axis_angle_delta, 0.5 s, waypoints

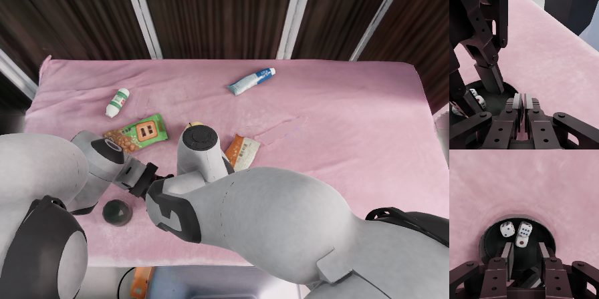R 427 67 35, -11 17 -98, -86 -51 1, 24. L 399 103 27, -41 -72 -56, -87 49 0, 4. Camera 232 -37 851, 38 0 -93, -3 -100 -1

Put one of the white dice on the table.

right position: 0.3 0.2 -0.8; rotation: 0.52 -0.80 -0.29 0.3; gripper: 2.2
left gripper: 0.0
